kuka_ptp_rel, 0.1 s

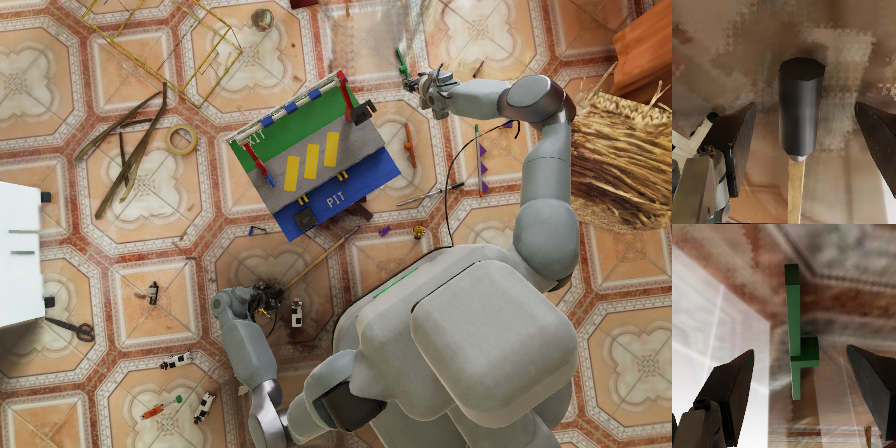R joints -4 47 -92 55 -55 -1 -14, 560 -444 49, 52 -12 -85, 23 97 0, 55. L joints 75 -51 -20 -79 -147 -3 -71, 205 346 16, -17 -26 -95, 97 12 -20, 56. Camera 223 91 1533, 4 -3 -100, -56 -83 0

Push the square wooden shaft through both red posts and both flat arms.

R: GRIP(56.1)
L: PTP_REL {A1 0.01, A2 0.07, A3 -0.02, A4 0.00, A5 -0.16, A6 0.14, A7 0.26}
L: GRIP(16.1)
